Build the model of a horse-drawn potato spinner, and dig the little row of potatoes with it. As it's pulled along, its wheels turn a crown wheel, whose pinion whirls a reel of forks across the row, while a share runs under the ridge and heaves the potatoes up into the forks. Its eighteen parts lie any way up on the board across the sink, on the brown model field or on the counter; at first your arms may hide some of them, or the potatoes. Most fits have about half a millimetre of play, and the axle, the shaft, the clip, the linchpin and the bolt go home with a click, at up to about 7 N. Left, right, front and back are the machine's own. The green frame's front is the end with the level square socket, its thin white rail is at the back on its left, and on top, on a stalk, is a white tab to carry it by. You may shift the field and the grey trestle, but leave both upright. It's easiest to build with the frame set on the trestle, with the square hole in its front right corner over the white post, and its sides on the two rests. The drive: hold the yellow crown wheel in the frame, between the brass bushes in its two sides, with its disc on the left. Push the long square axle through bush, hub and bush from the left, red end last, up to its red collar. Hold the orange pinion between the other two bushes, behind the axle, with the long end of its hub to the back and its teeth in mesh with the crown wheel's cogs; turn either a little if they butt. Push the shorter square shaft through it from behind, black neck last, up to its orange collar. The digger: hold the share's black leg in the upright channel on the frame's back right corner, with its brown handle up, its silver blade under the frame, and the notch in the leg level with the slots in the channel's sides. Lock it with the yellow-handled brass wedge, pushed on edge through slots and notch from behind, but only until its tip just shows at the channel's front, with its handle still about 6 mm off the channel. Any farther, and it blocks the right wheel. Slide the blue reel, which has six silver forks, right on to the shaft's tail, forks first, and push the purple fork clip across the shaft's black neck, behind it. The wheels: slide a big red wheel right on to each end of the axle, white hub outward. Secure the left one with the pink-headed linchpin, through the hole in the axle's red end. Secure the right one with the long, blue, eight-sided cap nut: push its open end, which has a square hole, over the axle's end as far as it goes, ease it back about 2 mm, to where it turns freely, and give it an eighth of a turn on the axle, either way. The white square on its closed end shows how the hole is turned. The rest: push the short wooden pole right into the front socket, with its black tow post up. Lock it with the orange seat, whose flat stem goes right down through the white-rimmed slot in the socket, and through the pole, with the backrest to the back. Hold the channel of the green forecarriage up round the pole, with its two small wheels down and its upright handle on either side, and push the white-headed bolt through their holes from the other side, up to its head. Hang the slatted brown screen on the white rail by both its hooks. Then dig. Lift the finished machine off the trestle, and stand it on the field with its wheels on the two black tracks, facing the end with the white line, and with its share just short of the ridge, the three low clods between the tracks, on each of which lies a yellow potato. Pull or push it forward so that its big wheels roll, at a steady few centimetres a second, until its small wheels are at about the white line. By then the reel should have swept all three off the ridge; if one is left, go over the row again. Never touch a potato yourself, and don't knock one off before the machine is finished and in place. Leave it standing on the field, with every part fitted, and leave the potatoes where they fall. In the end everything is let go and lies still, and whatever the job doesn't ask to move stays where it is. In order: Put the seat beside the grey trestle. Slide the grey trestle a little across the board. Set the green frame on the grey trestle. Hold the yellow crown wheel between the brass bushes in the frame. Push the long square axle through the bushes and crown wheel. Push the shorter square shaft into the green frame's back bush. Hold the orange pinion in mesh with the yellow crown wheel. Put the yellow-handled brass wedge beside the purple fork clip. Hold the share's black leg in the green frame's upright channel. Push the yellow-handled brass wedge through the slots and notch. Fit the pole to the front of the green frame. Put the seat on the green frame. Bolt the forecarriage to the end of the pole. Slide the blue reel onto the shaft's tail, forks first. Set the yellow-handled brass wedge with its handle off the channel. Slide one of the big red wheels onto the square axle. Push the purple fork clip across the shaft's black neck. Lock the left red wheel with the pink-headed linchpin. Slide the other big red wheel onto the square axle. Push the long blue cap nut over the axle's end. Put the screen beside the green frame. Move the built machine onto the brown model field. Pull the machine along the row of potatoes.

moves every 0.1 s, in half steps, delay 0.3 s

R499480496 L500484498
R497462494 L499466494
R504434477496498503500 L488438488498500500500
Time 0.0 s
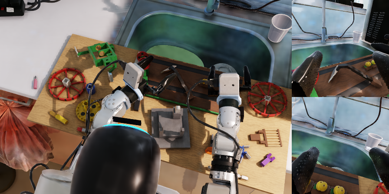C562 R559687373513502599597477487078e544691283 L513685374573492568567488427078e461695299

R512416462493498505500 L477418483496500501500
R527426427484492511500 L446428480491500506500
R540456400474488516500 L418448479486500510500
R551476378467484522500 L391472477480500515500
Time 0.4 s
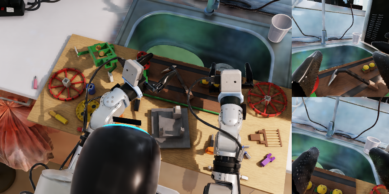C562 R559680371512503599597478489078e546690282 L512678372573493568567488427078e460695300

R554484372466482526500 L378484475478500516500
R557488367466480528500 L370492475476500514500
R559488365466482528500 L368494475476500514500
R561486366466482528500 L369492477476498514500
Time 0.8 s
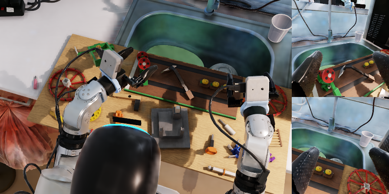C562 R566671354504519598599485499078e556686275 L497670369573504569569489428078e451692304

R561482366468484530500 L369492477476498514500
R561478375472486527500 L367494477476498512500
R558472383478486524500 L365494478475496510500
R541472430490492514500 L365490480477496510500
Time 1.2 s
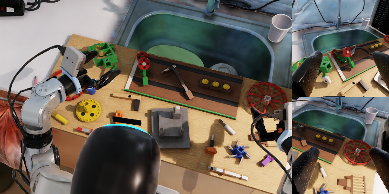C562 R576671330487542590599501513078e566674261 L474669365571522567570489430078e436685304

R525478469 L365486482479496509500
R511484492 L370484485484496511500
R511488494 L372482486486494510500
R512490496 L418484493493496505500
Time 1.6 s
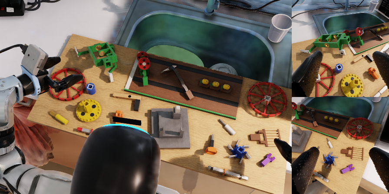C562 R583669312474552581597517520078e569662248 L453670361567538563572486432078e421674299

R512492496e498486490 L457490499
R508494497e498488490 L486492500
R502494500 L488488500
R502494502 L488488500504494499500
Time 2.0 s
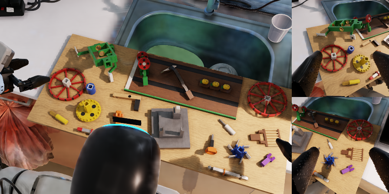C562 R584668312474551582596517520078e569661248 L433668358564550559573484434078e415661293

L488488502504494499500
L490490502
L496496501
L496496501
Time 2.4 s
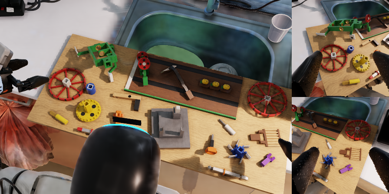C562 R584667312475551583597516519078e569660247 L433668358564549559573484434078e415661293

hold
hold
hold
hold
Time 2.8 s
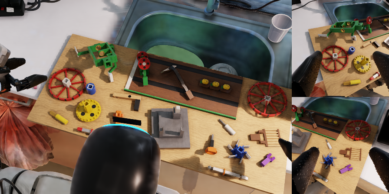C562 R584667312475551582597516519078e569660247 L432667358563549560574484435078e414661293

R494504501501490496500
R488508502502482489500
R475520506503462479500
R467530507503448469500
R463536508504436463500
R459536511504430461500e508484511
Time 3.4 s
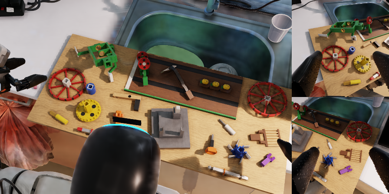C562 R583667312471550581596512527078e569660247 L432667358563549561575484435078e414661293

R459538511503430459500e511478516
R455536509506428461500
R455536507506428465472
R459538507504428461472
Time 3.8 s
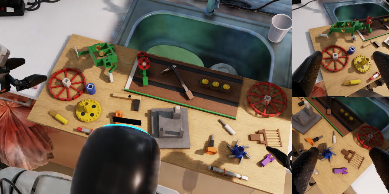C562 R577673314455557568579490560078e570659250 L432667358563549561575484435078e414661293

R460542504501430459485e510478539
R460544504501430459500e510474539
R460542504504430461500
R459540507504430465500
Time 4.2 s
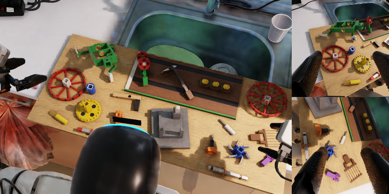C562 R571677316444565551547473584052e571658255 L432667358563549561575484435078e414661293

R462544502502430461500
R464546502499430460500
R465546500499430460500
R466546502499430458500
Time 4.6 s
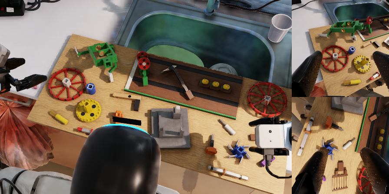C562 R563683318446579528493463593051e573654263 L432667358563549561575484435078e414661293

R466546502499430458500
R464544502499430460500
R464542502501430459500
R464542504501430459500
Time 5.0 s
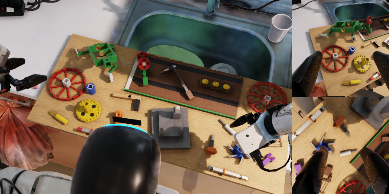C562 R557689320460591510446468578051e573653273 L432667358563549561575484435078e414661293

R467538507503432459500
R471534509504436461500
R482522503502460473500
R492510501500482488500
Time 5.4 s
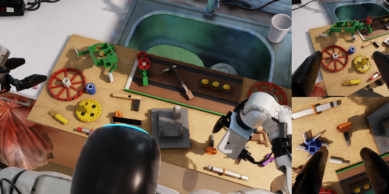C562 R551695322481598500413483547051e571654281 L432667358563549561575484435078e414661293

R496502503499494496500
R497498505
R497496507
R497496507
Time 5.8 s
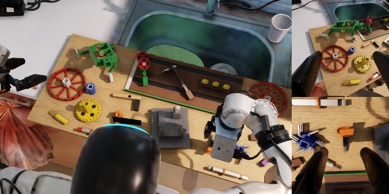C562 R548698322495600497404496527051e569654286 L432667358563549561575484435078e414661293

R497498505
hold
hold
R498504500500500500480
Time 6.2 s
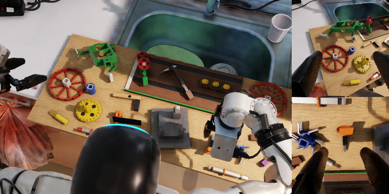C562 R548698323495600497403496526050e569654286 L432667358563549561575484435078e414661293

R498510500500498500480
R496522499498496498490
R493534497496494499500e495498509
R495526497e499488506
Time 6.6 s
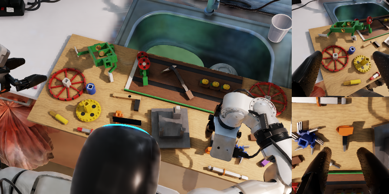C562 R548698323496600497403496525041e569654287 L432667358563549561575484435078e414661293

R501524496
R501526494
R500526498
R500520498498500498500
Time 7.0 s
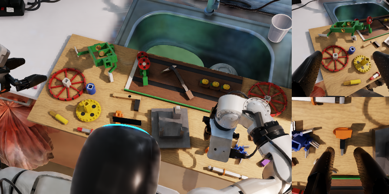C562 R546702323496600497402497522031e568654288 L432667358563549561575484435078e414661293

R500516498e499488504
R502518498e499486504
R503520495
R501522494
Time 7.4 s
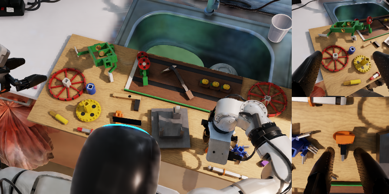C562 R546706323497600496402498521031e568655288 L432667358563549561575484435078e414661293

R502514498
R500510498498502500469
R500506498498502500469
R500504498498500502484
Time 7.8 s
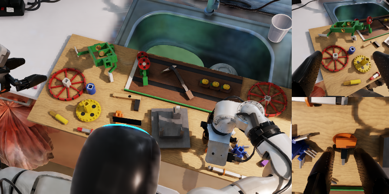C562 R546709323497600495402498521031e568654289 L432667358563549561575484435078e414661293

R500504498500500502492
R500504498500502500492
R500502498500502500492
hold
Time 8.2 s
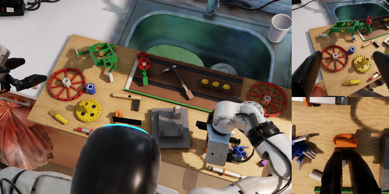C562 R546709323497600495402498521008e568654289 L432667358563549561575484435078e414661293

R500504498
hold
hold
hold
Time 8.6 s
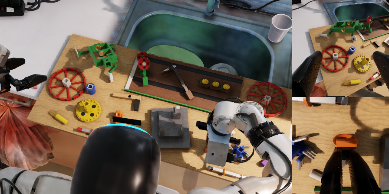C562 R546709323497600495402498521008e568653289 L432667358563549561575484435078e414661293

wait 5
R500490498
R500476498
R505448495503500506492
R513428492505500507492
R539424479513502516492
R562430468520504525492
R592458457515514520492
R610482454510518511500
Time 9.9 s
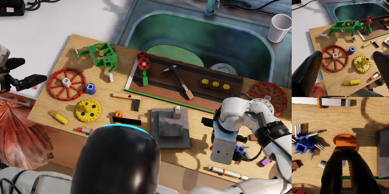C562 R548702322496600497403497523008e569650287 L432667358563549561575484435078e414661293

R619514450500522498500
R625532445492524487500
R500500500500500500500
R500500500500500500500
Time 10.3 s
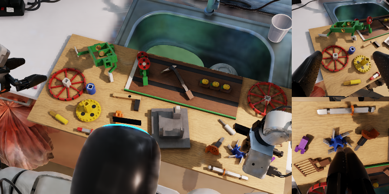C562 R566696313485599505407484532000e572644274 L432667358563549561575484435078e414661293

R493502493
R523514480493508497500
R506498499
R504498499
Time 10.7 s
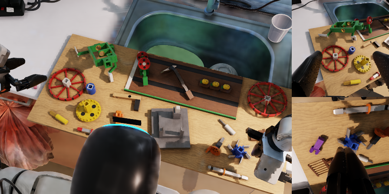C562 R572698310486599504408486536000e573644273 L432667358563549561575484435078e414661293

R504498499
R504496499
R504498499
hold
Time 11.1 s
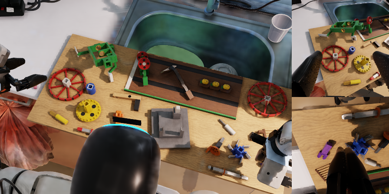C562 R573699309487599503408487537000e573645272 L432667358563549561575484435078e414661293

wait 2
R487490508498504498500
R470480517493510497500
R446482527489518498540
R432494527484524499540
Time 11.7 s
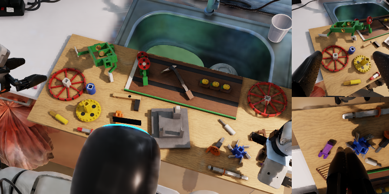C562 R573698309488599503408488538000e573644272 L432667358563549561575484435078e414661293

R431498525484524499538
R446500519486518500519
R458508517490514500506
R462514518492512499500
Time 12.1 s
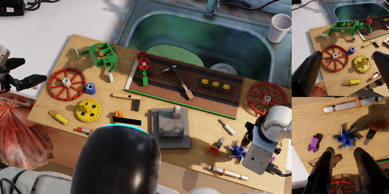C562 R565694315492600501412493547037e572642275 L432667358563549561575484435078e414661293

R466514518494510499500
R472512515496508499500
R476510512496506499500
R478508512498504498500e493492519
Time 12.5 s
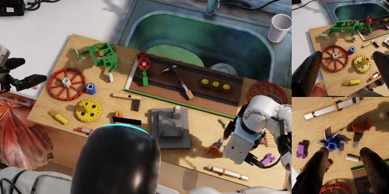C562 R558696318493600496417497555049e571644279 L432667358563549561575484435078e414661293

R482506511498504498500e493488517
R483508507
R482514503494506501500
R479508509
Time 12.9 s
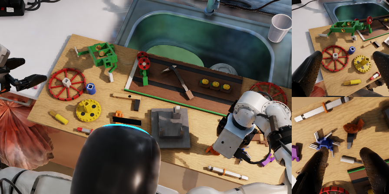C562 R555697321495600494419499558049e571644282 L432667358563549561575484435078e414661293

R485504509
R491500506
R492498503
R492498503
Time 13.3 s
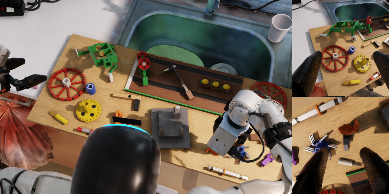C562 R553698322495600492421501562049e570644284 L432667358563549561575484435078e414661293

R492498503
R492498503
R494500503
hold
hold
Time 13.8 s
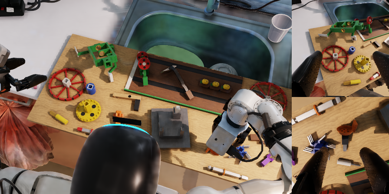C562 R552698322495600493421500561049e570644284 L432667358563549561575484435078e414661293

hold
hold
R500506500500500500485
R500512498500500500485
R500526498500498500492
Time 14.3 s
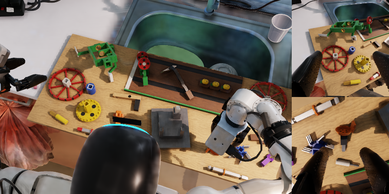C562 R552698322495600493421500561049e570644285 L432667358563549561575484435078e414661293

R502534498
R502528498
R506524499
R504524497
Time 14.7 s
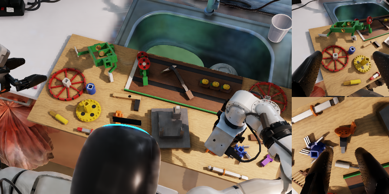C562 R551701322494600492420500560035e570645285 L432667358563549561575484435078e414661293

R504524497498498498500
R504518497
R504518497
R503520495
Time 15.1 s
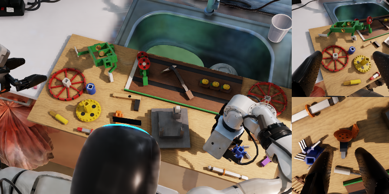C562 R551705322494600492420500560035e570647286 L432667358563549561575484435078e414661293

R501520496
R504516497
R504512497500502500465
R504508497500502500465
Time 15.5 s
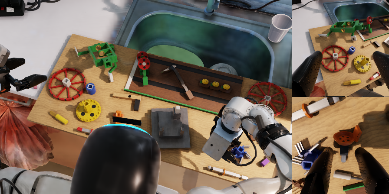C562 R551708322494600492419500559035e569648286 L432667358563549561575484435078e414661293

R504504497500500498481
R504504497500500498489
R504504497500500498489
R504504497500500498489
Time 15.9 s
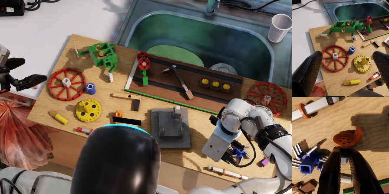C562 R551709322494599492420500559012e569649286 L432667358563549561575484435078e414661293

R504502497
R502502498
R502502498
R502502498
R502502498
R502502498
R502502498
R502502498
R502502498
R502502498
R502492498
R502480498
R495454497500500502490
R486432500503498504490
R455422499506486511490
R428422496509478515490
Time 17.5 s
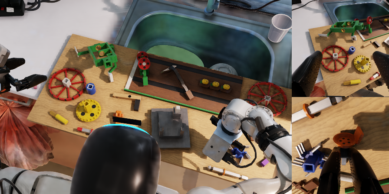C562 R552708321496600491420502560012e570648286 L432667358563549561575484435078e414661293

R401424490513468520490
R385426488516462522490
R379430502515452518490
R379434516514444512490
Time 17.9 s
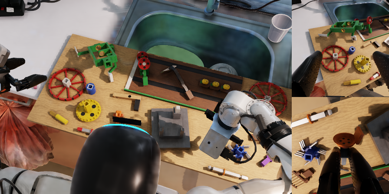C562 R544695321491599494415495552012e569643286 L432667358563549561575484435078e414661293

R386444535513438504490e436474592
R397450549512436498490e416468593
R417496550505448491490
R431534548500464488490
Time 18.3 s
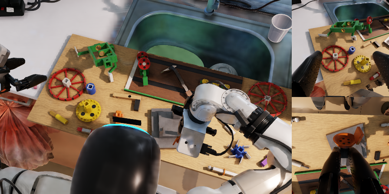C562 R522684322482598499404483521012e564641294 L432667358563549561575484435078e414661293

R451574549499484482490
R459600547496494478490e410534545
R467608544494502479490e406538534
R475604545496504476490
